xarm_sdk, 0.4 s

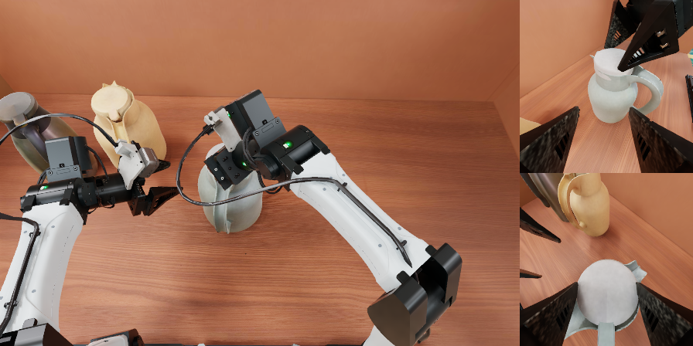R 370 64 257, 43 48 -77, 73 -69 -1, 79. L 328 177 240, 45 -79 -42, -87 -50 0, 64. Camera 0 7 840, 50 -2 -87, 0 -100 2
right.set_servo_cartesian([369.7, 64.1, 256.7, -178.9, -39.9, 46.1])
right.set_gripper_position(719)
left.set_servo_cartesian([327.8, 177.0, 240.5, 180.0, -64.9, -60.2])
left.set_gripper_position(574)

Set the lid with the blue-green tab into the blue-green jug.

right.set_servo_cartesian([370.2, 58.6, 255.7, -178.2, -40.1, 20.5])
right.set_gripper_position(491)
left.set_servo_cartesian([327.9, 177.0, 240.4, 180.0, -64.9, -60.2])
left.set_gripper_position(575)
